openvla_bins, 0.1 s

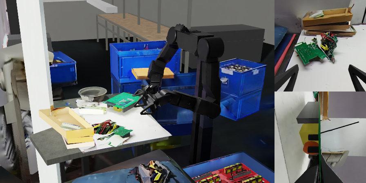R -22 29 2047, -83 23 -51, -3 -93 -37, 2. L 10 97 1694, -88 44 -18, -35 -35 87, 99. Camera 793, 0 -94 -34

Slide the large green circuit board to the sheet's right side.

128 131 129 128 128 128 0 128 128 128 128 128 128 252
